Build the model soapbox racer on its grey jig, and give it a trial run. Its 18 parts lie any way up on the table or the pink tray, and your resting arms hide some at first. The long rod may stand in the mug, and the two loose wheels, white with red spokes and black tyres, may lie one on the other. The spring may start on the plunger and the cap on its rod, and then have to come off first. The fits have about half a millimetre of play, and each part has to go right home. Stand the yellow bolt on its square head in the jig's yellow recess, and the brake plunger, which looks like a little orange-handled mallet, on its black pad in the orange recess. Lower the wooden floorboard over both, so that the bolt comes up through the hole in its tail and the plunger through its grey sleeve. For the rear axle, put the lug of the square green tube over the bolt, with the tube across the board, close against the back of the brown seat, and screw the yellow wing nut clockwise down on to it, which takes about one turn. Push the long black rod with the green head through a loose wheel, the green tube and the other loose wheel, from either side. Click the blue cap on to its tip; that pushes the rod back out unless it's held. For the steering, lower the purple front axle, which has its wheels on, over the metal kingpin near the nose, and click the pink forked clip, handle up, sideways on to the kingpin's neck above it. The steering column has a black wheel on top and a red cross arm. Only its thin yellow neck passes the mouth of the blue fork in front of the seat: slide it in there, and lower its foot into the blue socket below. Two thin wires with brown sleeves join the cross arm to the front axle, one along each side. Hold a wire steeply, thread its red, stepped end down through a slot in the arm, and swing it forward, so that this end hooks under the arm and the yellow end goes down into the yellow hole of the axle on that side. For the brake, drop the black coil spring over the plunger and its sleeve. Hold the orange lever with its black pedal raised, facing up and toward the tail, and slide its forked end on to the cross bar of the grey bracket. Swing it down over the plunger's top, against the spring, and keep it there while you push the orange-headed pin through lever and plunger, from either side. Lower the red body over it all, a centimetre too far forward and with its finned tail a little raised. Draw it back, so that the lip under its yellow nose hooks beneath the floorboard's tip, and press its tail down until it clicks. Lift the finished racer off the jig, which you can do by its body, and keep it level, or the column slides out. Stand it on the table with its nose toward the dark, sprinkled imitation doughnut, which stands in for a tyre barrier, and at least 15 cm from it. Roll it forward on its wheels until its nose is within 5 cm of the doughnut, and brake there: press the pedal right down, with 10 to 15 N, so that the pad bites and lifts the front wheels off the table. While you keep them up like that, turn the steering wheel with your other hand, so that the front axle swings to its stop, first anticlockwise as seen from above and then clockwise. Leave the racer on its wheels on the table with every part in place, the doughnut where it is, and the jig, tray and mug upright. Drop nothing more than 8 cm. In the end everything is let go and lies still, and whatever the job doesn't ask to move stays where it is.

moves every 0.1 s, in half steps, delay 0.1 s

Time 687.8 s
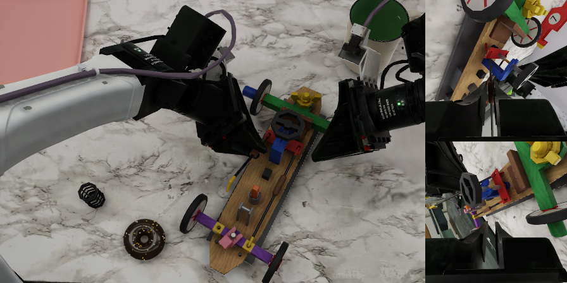C565 R530644312422562510561572534013 L509642311568573500571434524010

L500490503511502492491
L501490504511500492491
L502490503511502492491
L502490503511500492491
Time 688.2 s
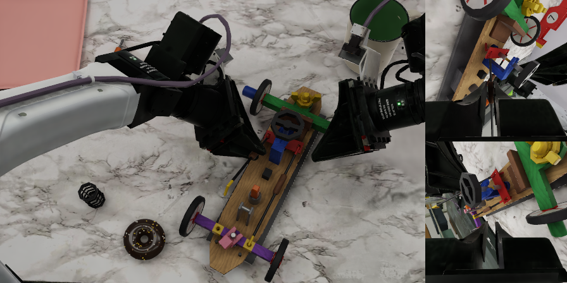C565 R530644312422562510561572534013 L508642311570572503569431522010

L501490504512502493491
L501490504512502493491
L501492504514502495491
L501492504514502495491
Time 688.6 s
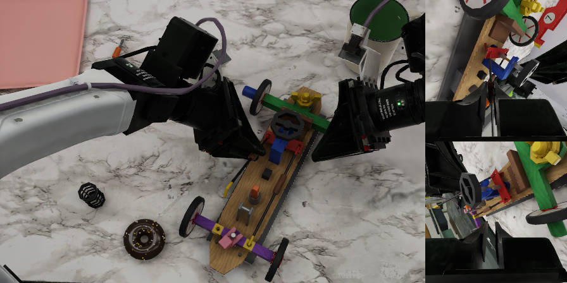C565 R530644312422562510561572534013 L508642310571570505568429521010

L501492504515502494491
L500492503515502494491
L500494503516502495491
L500494503516502495491
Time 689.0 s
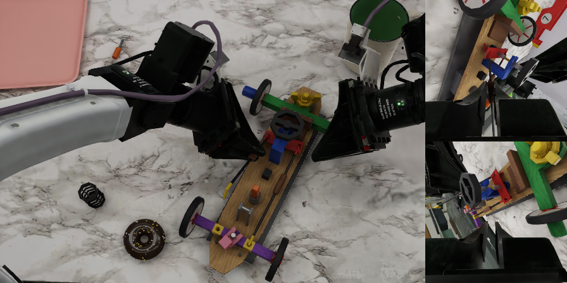C565 R530644312422562510561572534013 L508643310573568507566427520010

L500494503516504495491
L501496502518504497491
L500496500518504497491
L500496500518504497491
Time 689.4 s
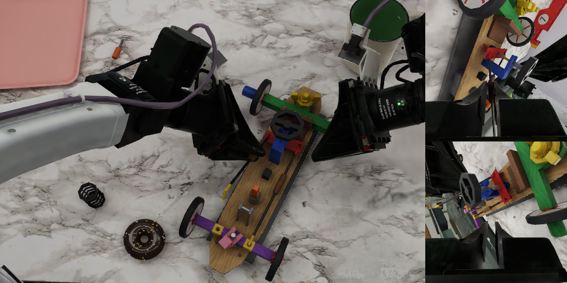C565 R530644312422562510561572534013 L508643310575566510564425519010

L500498500518506497491
L499498498518506497491
L499500498517506500491
L498502497516506501491
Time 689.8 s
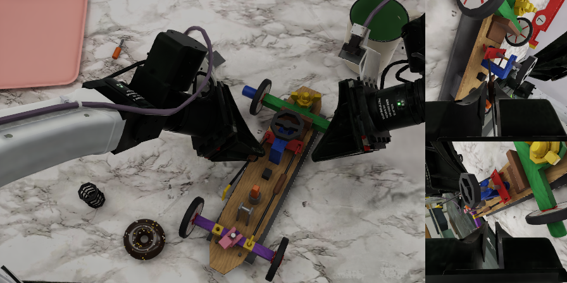C565 R530644312422562510561572534013 L508643310576564512562424518010

L498502497514506502491
L498502497514506502491
L498504497512506503491
L499504498512508503491
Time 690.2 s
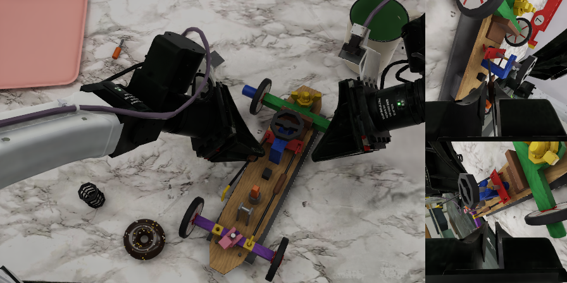C565 R530644312422562510561572534013 L508643310576563513561423517010

L499504498511508502491
L499504498511508502491
L499504498510506503491
L499504498508506501491
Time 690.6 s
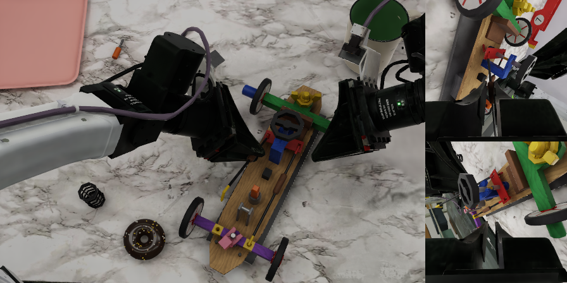C565 R530644312422562510561572534013 L508643310576563514561422515011

L498504497504504502491
L499504496
L499504496
L499504496
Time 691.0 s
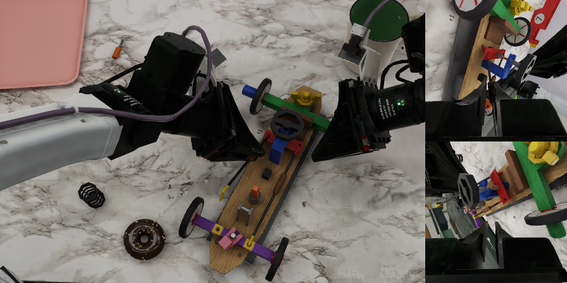C565 R530644312422562510561572534013 L508643310576563515562422511011

L499504496
L499504496
L500502497495500504490
L500502497491498504490
L500498497488496507490
L500496497484496509490
L502496496480494510490
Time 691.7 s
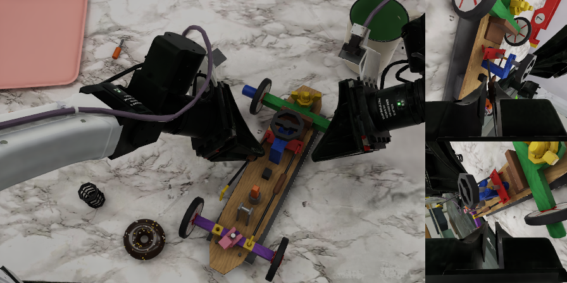C565 R530644312422562510561572534013 L508643310576564515563423511011

L502494496477492510490
L503494498474492509490
L504492499472490509490
L504492499470490507490
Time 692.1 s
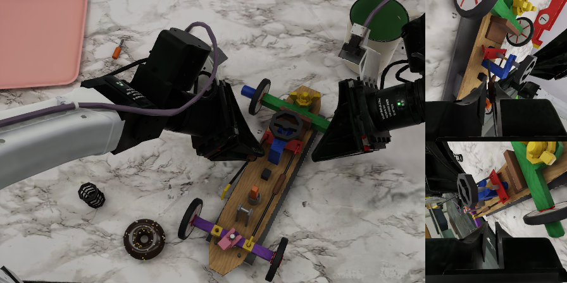C565 R530644312422562510561572534013 L508642310573567513566426513011

L505490504469488509490
L508488507468486507491
L509486508468486507491
L509484508466484505491
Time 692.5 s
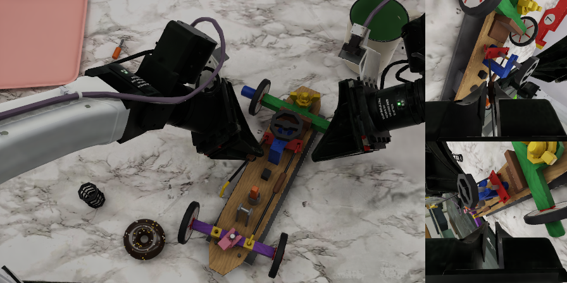C565 R530644312422562510561572534013 L508642310569572509570430517010

L509482508466484505491
L510482510465484504491
L510484510467482503491
L510486510468482501491
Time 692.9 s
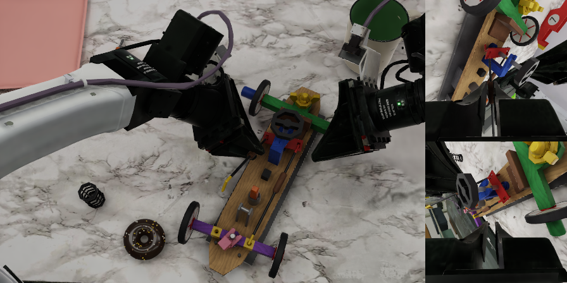C565 R530644312422562510561572534013 L508640310566575506573434521010

L510486510472482499491
L510486510476482498491
L510488510476482498491
L508488511478482497491
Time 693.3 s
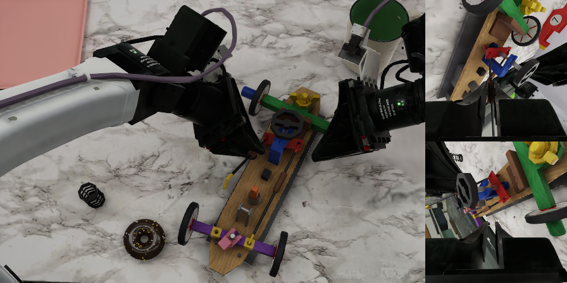C565 R530644312422562510561572534013 L508640310565576504573436523010

L510488510479484496491
L509488506484486495491
L509490506488490494491
L508490504492492496491
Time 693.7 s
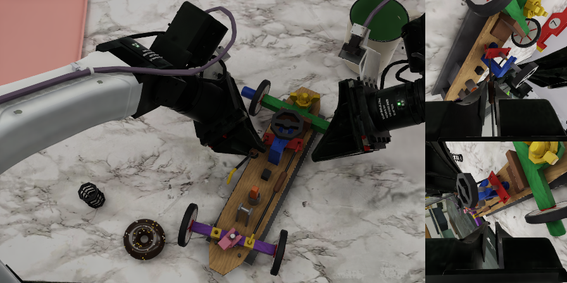C565 R530644312422562510561572534013 L509639311565576501572438531010

L506492505498496497491
L505492504
L504494505
L502496503
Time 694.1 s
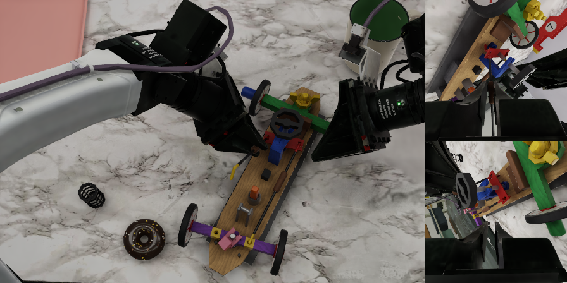C565 R530644312422562510561572534013 L509638311565576501571439535010

L502496503
L502496503
L502496503
L502498503
L502498503
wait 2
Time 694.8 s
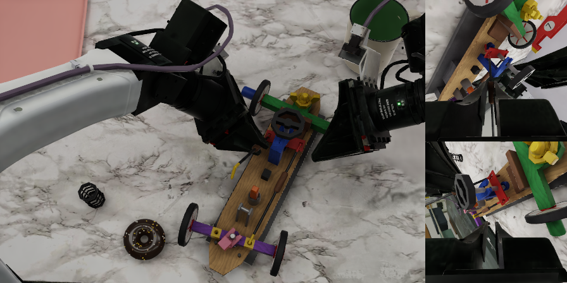C565 R530644312422562510561572534013 L510638312566575501570438535010

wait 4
L497502500
L496502501
L496502501
L494502499
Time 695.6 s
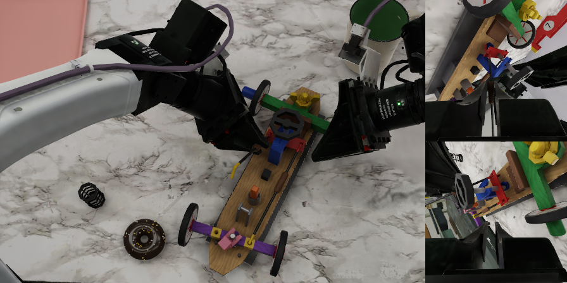C565 R530644312422562510561572534013 L510638312566575501570437534010

L493502500
L493502500
L490502500
L492502499
L490502497
L490502497
L490502497
L490502497
L490502497
L490502497
L492502496
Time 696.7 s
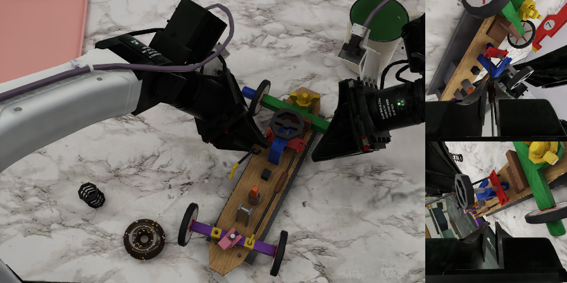C565 R530644312422562510561572534013 L510638312566575501570437533010

L491502494
L494502495
L495502494
L498502497
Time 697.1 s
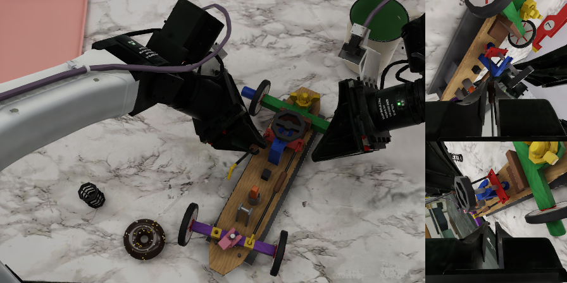C565 R530644312422562510561572534013 L509638312566575501570437533010

L498504497
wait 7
R506498501500500500508
R513494500500500500508
R528484497500502500514
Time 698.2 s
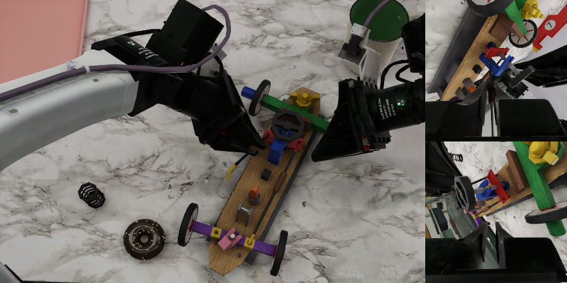C565 R531644312422562510561572534017 L509638311566575501571438534010

R541474494497502500509
R546460498489512496515
R544444502482518493509
R525440506467530490515
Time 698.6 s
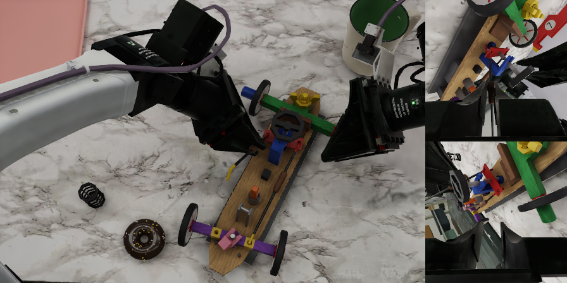C565 R535643311423563510563572529033 L509638311566575501571438534010

R510442507452542483509
R497450512435556477515
R490456517425568471509
R483460520419572469515
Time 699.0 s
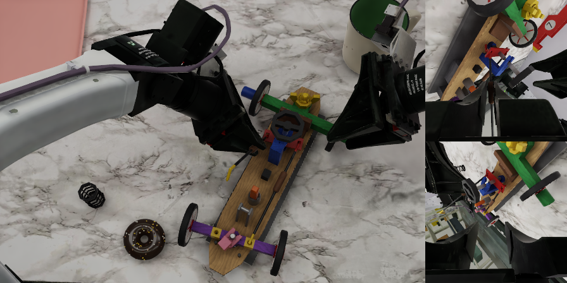C565 R537634314429569512570571505049 L509638311566575501571438534010

R481468522413576468509
R484476522407580467508
R486480518406582466500
R485482514409580466500
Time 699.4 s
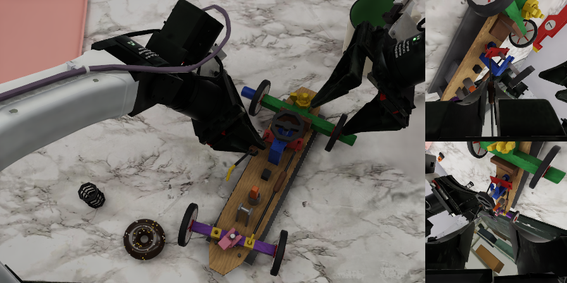C565 R533627319440580507572557460061 L509638311566575501571438534010

R486484511412578466500
R484500505421568469500
R483516498431558472500
R484536489448542477500
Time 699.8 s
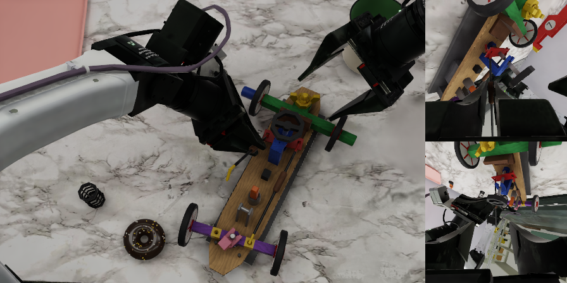C565 R528623324450587495558529424062 L509638311566575501571438534010

R485544486461530482500
R490542490475520486500
R494542489482514489500
R500538493487508490500
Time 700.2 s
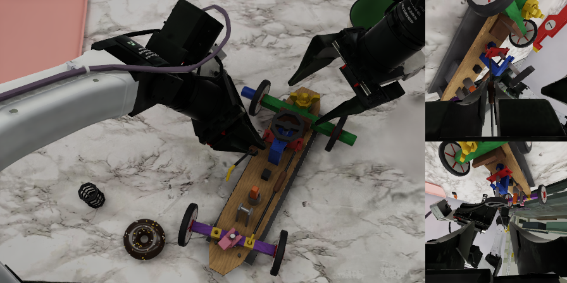C565 R525626323453588488548514413062 L509638311566575501571438534010

R502532496490506490500
R503524498491504492500
R504524495491504492500
R505524494491502492500
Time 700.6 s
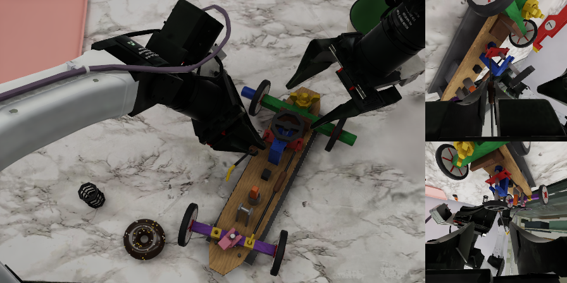C565 R525627323454588488546512412062 L509638311566575501571438534010

R505524494491502492500
R505522494492502493500
R502516493494502495500
R502508496
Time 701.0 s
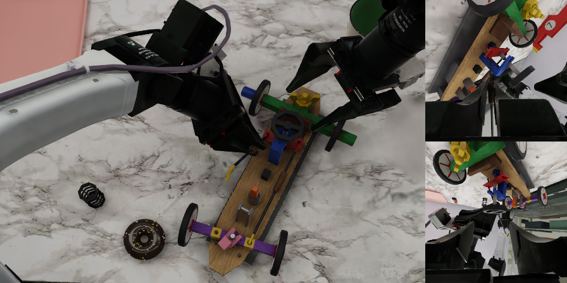C565 R525629322456589486546508412062 L509638311566575501571438534010

hold
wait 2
R496504498500498500500
R492508496500496500500
R485518494500494497500
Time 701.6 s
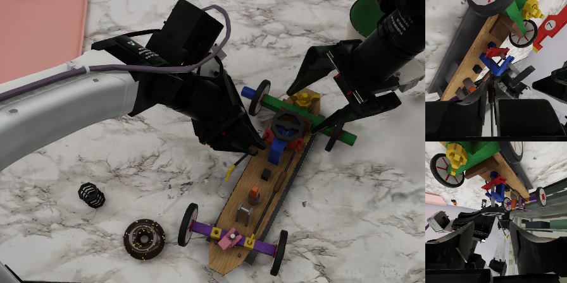C565 R525630322457589485546507411062 L509638311566575501571438534010

R481526492500494497500
R484526495
R486524498
R490520503
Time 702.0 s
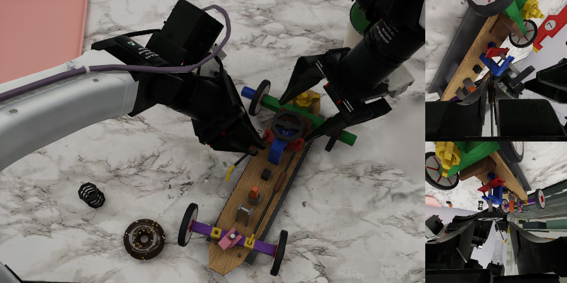C565 R523634320459589482549505413062 L509638311566575501571438534010

R490518503503500500500
R488516501
R488514501
R488516501
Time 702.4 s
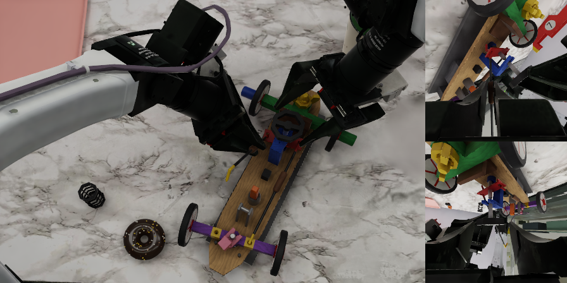C565 R521636319459590483549505413062 L509638311566575501571438534010

R491512502
R494510502
R495506504
R498504504
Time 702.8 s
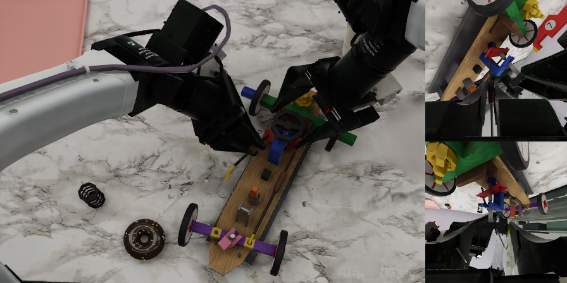C565 R520638319459590483549506413062 L509638311566575501571438534010

hold
hold
R498502501503498500472
R500500500503498500472
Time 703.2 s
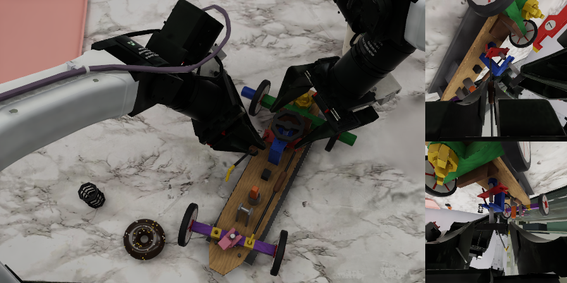C565 R520638319459590483549506413058 L509638311566575501571438534010

R500500500500498500479
R500500500500498500488
R500500500500498500488
R500500500500500500488
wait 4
L502500499
R501500502 L502500496
R501500502497504500490 L503500498
R502500503497506500490 L503500498501500502491
R502500503494508499490 L503500500502500503491
R502500503493508500490 L503500500502498506491
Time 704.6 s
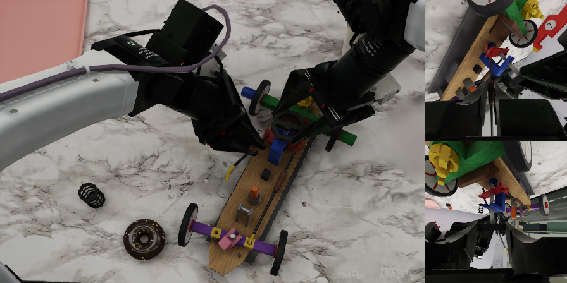C565 R520638320459590484548506413046 L509638311566575501571438534010

R502500503492510499490 L503500500502498506491
R504500505490512500490 L503498500503498508491
R504500505490512500490 L504498499503498508491
R504500505490512500490 L504496499503498508491
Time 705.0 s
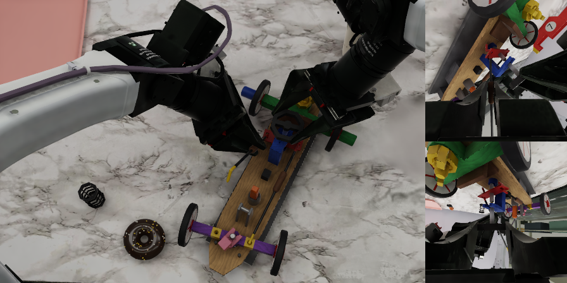C565 R519638320459589483546505412046 L509638311565576502571438534010

R504500505489512498490 L503496498503498508491
R504498505487512500490 L502494499502500506491
R504498505487512500490 L502494499
R503498508490512500490 L502494499501500504491
